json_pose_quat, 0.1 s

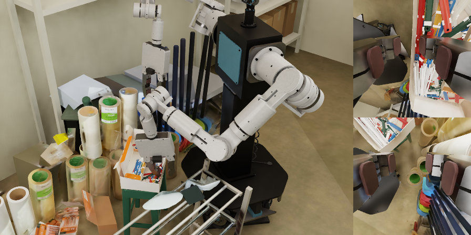R 373 -249 655, 12 7 -99, 43 -90 -1, 71. L 432 103 452, -23 -17 -96, 89 -44 -14, 51. Camera 862 1478 1755, -28 -78 -56, -94 34 0
{"right": {"position": [0.373, -0.249, 0.655], "rotation": [0.018, -0.973, -0.220, -0.068], "gripper": 0.071}, "left": {"position": [0.432, 0.103, 0.452], "rotation": [0.009, 0.837, 0.527, -0.144], "gripper": 0.051}}

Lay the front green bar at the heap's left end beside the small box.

{"right": {"position": [0.374, -0.245, 0.655], "rotation": [0.020, -0.972, -0.225, -0.070], "gripper": 0.070}, "left": {"position": [0.433, 0.106, 0.452], "rotation": [0.010, 0.836, 0.529, -0.144], "gripper": 0.052}}
